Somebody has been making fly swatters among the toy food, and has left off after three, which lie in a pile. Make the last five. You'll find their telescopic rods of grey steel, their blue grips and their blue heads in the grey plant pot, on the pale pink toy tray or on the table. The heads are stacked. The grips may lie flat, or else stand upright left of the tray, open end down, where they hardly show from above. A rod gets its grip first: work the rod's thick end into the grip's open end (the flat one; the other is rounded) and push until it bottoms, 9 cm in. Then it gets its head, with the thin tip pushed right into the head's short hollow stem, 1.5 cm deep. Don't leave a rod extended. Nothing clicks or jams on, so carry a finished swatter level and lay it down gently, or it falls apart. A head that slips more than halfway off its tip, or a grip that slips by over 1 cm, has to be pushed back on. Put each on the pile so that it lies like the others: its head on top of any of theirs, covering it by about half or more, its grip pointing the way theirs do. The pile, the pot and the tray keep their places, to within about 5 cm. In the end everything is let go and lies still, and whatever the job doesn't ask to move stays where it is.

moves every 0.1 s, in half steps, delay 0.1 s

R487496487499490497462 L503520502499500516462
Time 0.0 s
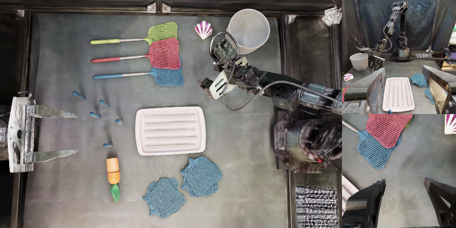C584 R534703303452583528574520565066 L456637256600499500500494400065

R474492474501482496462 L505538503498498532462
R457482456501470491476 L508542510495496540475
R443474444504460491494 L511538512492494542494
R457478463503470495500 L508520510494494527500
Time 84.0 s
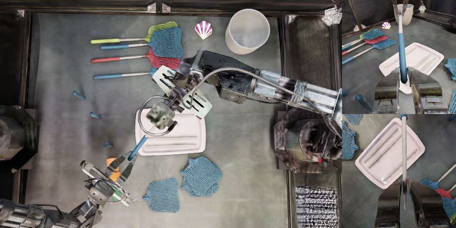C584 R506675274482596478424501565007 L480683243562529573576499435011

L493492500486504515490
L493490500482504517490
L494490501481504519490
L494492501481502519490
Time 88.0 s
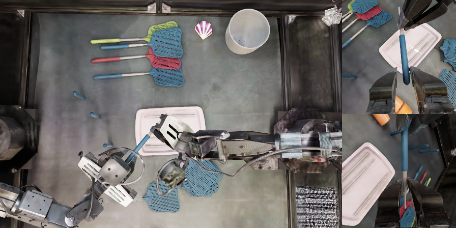C584 R493676258435574517440437549007 L480676243548571552574499433020

L530496538491498506500
L528496535492496505500
L524496530495498504500
L521496526495498504500
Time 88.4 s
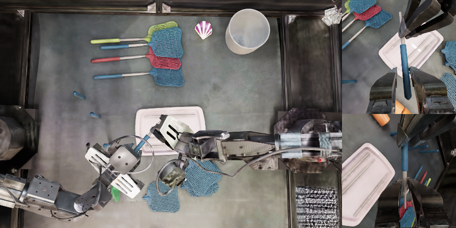C584 R493676258435574516440437549007 L484676248545575549574499433020

L519498526495498504500
L516498523
L516496520496500502500
L514496519
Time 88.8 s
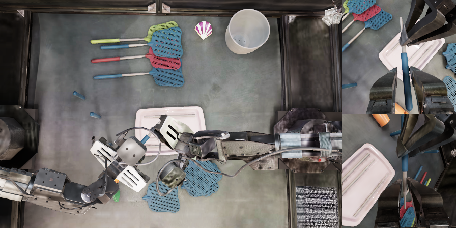C584 R493676258435574516440437549007 L486677251543577547574499433020

L516494520497498501500
L516496520496498502500
L512496515
L508496510
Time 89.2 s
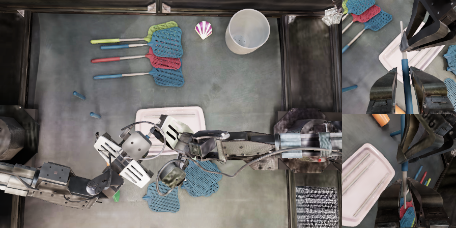C584 R493676258435574516440437549007 L488677253542579546574499433020

L506496506
L506496506
L506496506501500498480
L504496505501500498480
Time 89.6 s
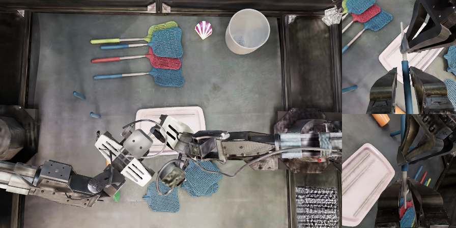C584 R493676258435574516441437549007 L489676253542579545574498433011

L500496507500498500489
L499498509500498500489
L500498507500500500489
L500498507
L499498504
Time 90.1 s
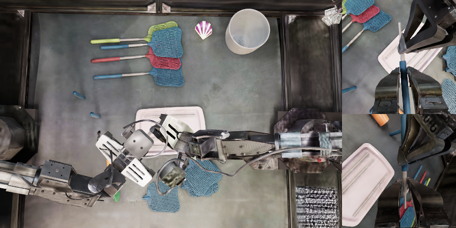C584 R493676258435574517441437550007 L489676253542579545574499433011

L499498504
L499498504
L499498504
hold
L499498504
L499498504
L499498504
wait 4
R499500497500500500520
R499500497500500500520
R499500497500500500515
R500500512 L501504479
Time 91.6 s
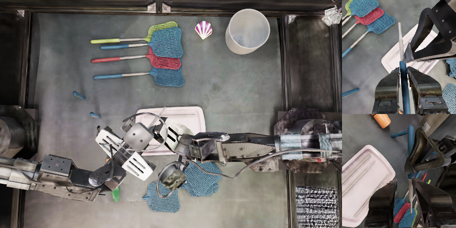C584 R493676256435574515439437548025 L488676257541578547577499436011

R502502516 L501504472500506500490
R500500514 L499504476
R500500514 L500504481
R508490510 L500504488
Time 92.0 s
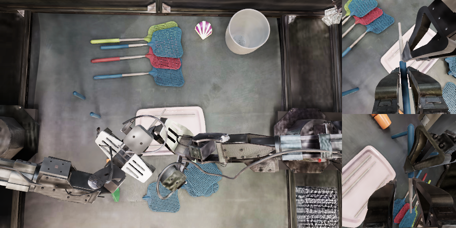C584 R493676257435574516440437549026 L488676254542578546575499434011

R517480504 L502502497
R528460487497502501500 L494506513500502500490
R538450475494506498500 L489506528500506500490
R534468455490510493500 L490504556501508498490
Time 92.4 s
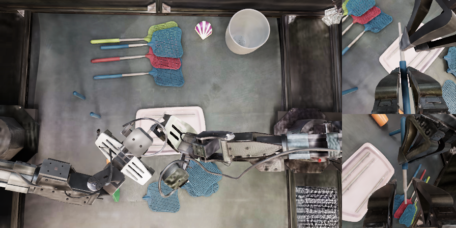C584 R496670258436575517442438552026 L488677254543578545573499432011

R523490436485512490500 L496500583501508498490
R510498433484514492500 L498500592501508498490
R503508433483516494500 L501500591501508498490
R497520431481516492500 L504500589502510497490
